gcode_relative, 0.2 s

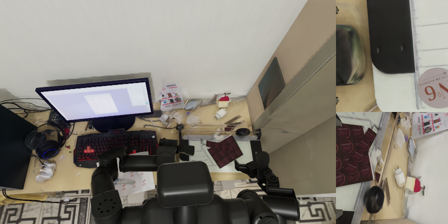R 251 -341 151, 78 19 -60, 25 -97 2, 107. L 309 29 16, 0 0 -100, -99 17 0, 107. Camera 28 35 1166, 44 -1 -90, -6 -100 -2

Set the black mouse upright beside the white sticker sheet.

T2 G91 G1 X0.8 Y0.4 Z-10.1 A0.1 B-0.2 C0.0 S106.6
